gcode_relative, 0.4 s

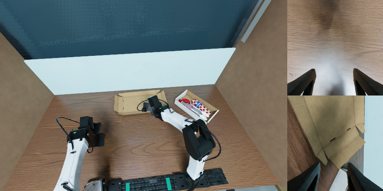R 464 -111 128, 70 -10 -71, 68 -21 70, 36. L 228 272 147, 24 0 -97, 2 -100 1, 52. Camera -45 9 872, 65 -4 -76, -8 -100 -2

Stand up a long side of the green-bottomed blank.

T1 G91 G1 X11.2 Y39.7 Z3.9 A-0.7 B-3.4 C6.5 S36.2
T2 G91 G1 X0.0 Y0.0 Z0.0 A0.0 B0.0 C0.0 S51.6
